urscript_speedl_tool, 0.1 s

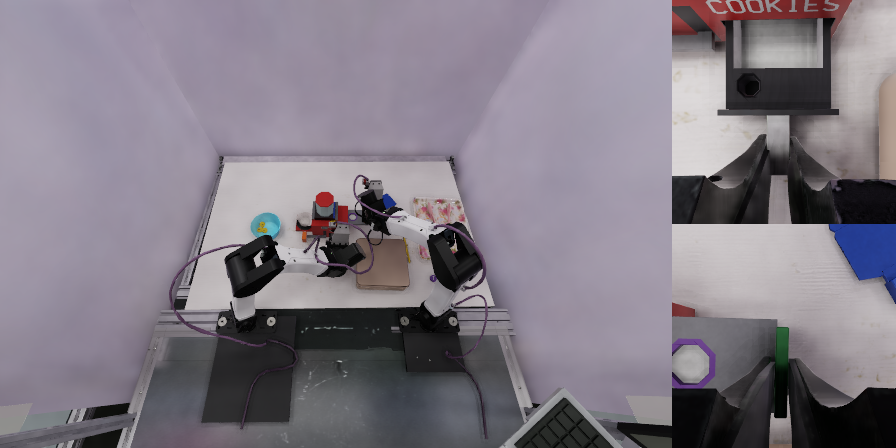R 138 858 555, 3 67 75, 100 -3 -2, 8. L 10 915 417, 1 63 78, 100 3 -3, 14. Camera 945, 1 86 51, 100 -1 0

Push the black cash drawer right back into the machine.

speedl(in_tool([0.000, 0.000, 0.000, -0.02, 0.03, 0.02]), a=5) # right
rq_move(255) # right
speedl(in_tool([0.003, 0.000, 0.002, -0.04, 0.00, 0.03]), a=5) # left
rq_move(255) # left
